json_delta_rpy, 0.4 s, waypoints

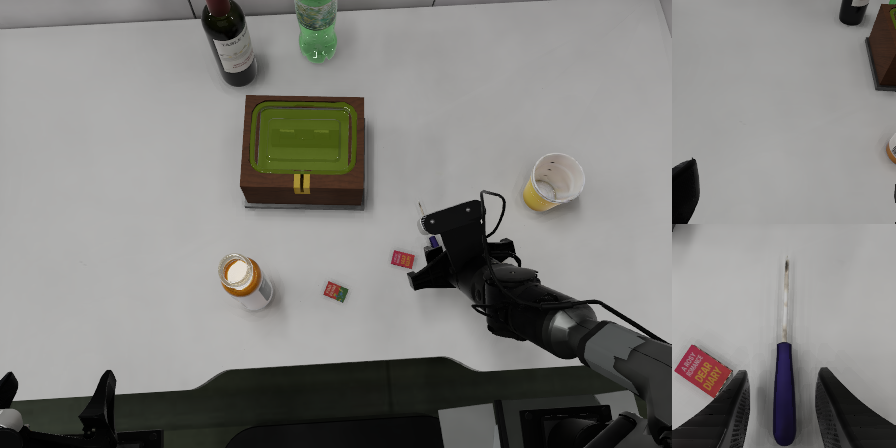R 274 -154 42, 46 16 -87, 29 -96 -2, 34. L 107 302 217, 80 -2 -59, -1 -100 3, 99. Camera 97 7 862, 26 -1 -97, -4 -100 0

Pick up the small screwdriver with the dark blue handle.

{"right": {"position": {"x": 4.2, "y": 0.2, "z": -27.0}, "rotation": {"roll": -2.2, "pitch": 3.3, "yaw": 0.0}, "grip": 0.30}}
